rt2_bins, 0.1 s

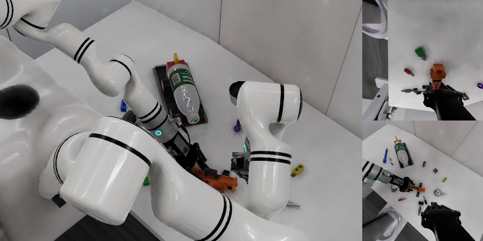R 325 -220 165, 21 16 -96, 63 -77 0, 8. L 331 -81 29, 23 -56 -80, 92 38 0, 30. Camera -194 -531 1012, 47 46 -75, 70 -71 0

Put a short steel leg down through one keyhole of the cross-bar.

0 128 128 128 128 128 128 255 128 127 128 128 128 128 150
